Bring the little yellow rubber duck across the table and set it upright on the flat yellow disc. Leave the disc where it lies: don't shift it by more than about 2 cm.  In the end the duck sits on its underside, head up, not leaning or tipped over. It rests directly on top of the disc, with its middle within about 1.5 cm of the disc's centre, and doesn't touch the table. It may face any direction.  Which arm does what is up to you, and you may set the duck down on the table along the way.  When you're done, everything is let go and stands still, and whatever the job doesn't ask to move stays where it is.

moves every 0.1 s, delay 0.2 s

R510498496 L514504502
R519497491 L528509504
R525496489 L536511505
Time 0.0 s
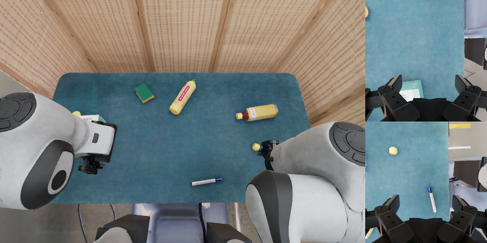C570 R563645263502600499493499400085e554561145 L440642276500600503492503400085e428562156

R534494483 L545516506
R540493478 L548519507
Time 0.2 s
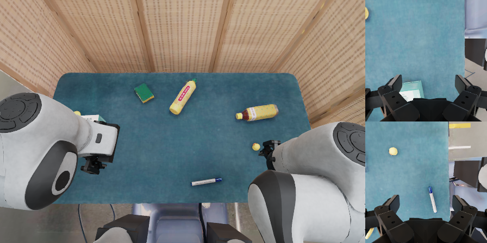C570 R565645263502600500492500400085e554562145 L443643276500600504491504400085e429561156

R544493474 L550521508
R535494477 L540518507
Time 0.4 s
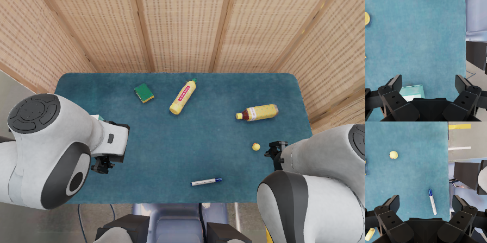C570 R570644262501600500492500400085e554562144 L449644277499600504491504401085e429561158

R535495476 L540517507
R536495476 L543516508
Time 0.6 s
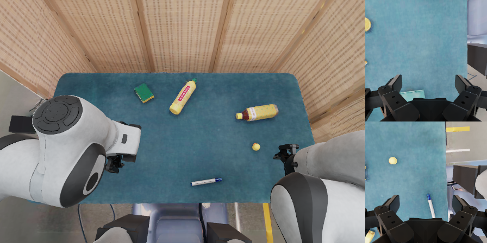C570 R576643259501600500492500400085e553563142 L455647278499600504490504401085e429559160

R540495474 L548516509
R533496477 L541514508
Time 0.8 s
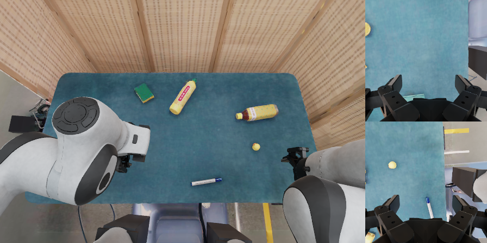C570 R581641257501600500492500400085e552564141 L460649278499600504490504401085e430558163

R534495477 L543515509498499499495
R536494477 L544516509498499499495
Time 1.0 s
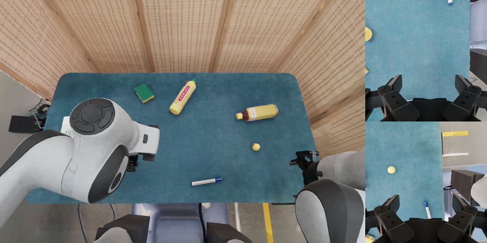C570 R586641255501600500492501400085e552565139 L466650279499600505490505401085e431557166

R541493475 L549517510498499498500
R533494479 L542515508498499498500
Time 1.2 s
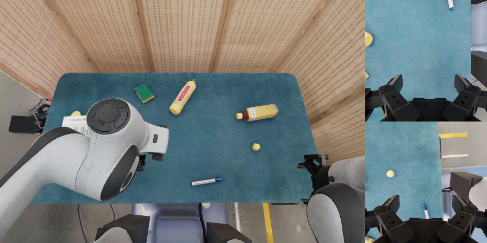C570 R591640252501600501492501400085e551565138 L471652280499600505490504401081e432556169

R529494481 L544516508497498498500
R525495482 L546517508498498498500
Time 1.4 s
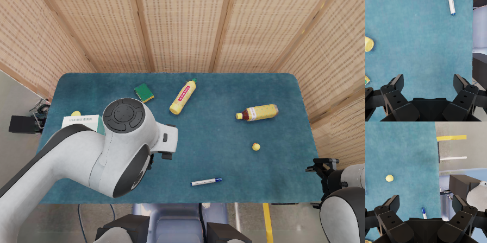C570 R597640250502600501492501400085e551566138 L477654281499600504490504401080e433555173

R526495482 L550518509498498498500
R521496484 L543516507
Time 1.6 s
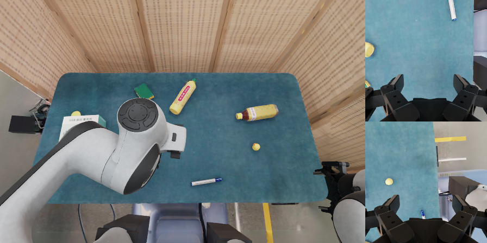C570 R601639248501600501492501400085e551566138 L482655282499600504490504401080e434554176

R514497488 L544517507
R508498491 L546517508
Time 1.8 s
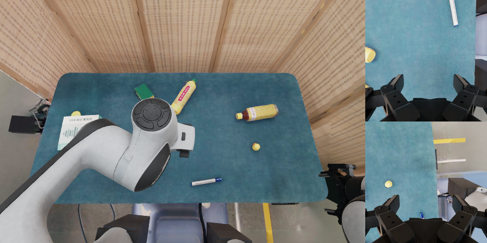C570 R604638246502600501492501400085e551566138 L488657282499600504491504401080e436554180

R504499493 L550518509
R504500493 L542516508
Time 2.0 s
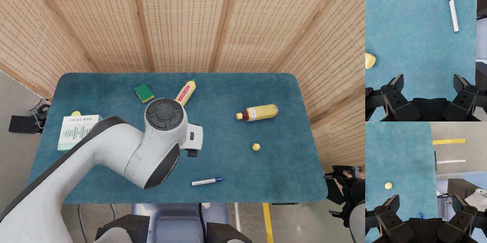C570 R606638245502600501492502400085e550566138 L494659283499600504491503400080e438553185

R504500493 L542517509
R503500494 L543518510
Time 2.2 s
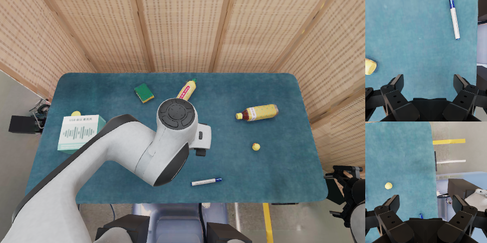C570 R606638245502600501492501400085e550566138 L500661284500600503491503400080e439553189

R502499496 L547519511
R501500498 L540517510
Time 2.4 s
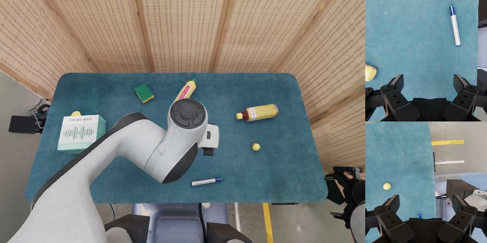C570 R606638244502600500493500400085e550566138 L506662284501600503491503400080e441553193

L543518510499500501496
L544519510
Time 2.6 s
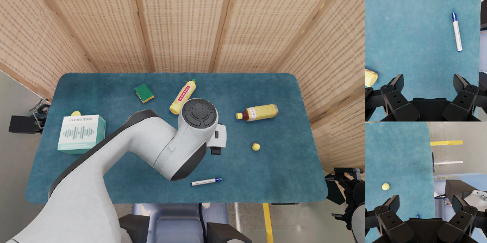C570 R607638244502600499493500400085e550566137 L512664285501600503491503400080e443553198

L549520511
L542518509
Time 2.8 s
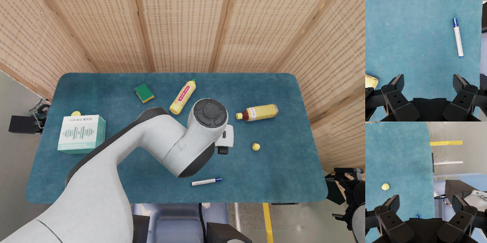C570 R607638244502600499493499400085e550566137 L517666286500600503491503400077e445554202

L544519509
L545520510
